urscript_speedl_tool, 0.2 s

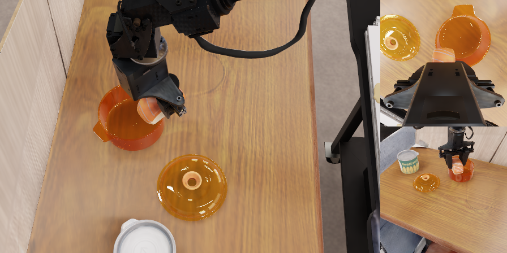R -43 488 287, 4 100 -1, -63 3 77, 29. Camera 566, -1 89 45, 100 1 0

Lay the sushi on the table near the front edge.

speedl(in_tool([-0.096, -0.106, 0.001, -0.01, 0.00, 0.00]), a=5)
rq_move(140)
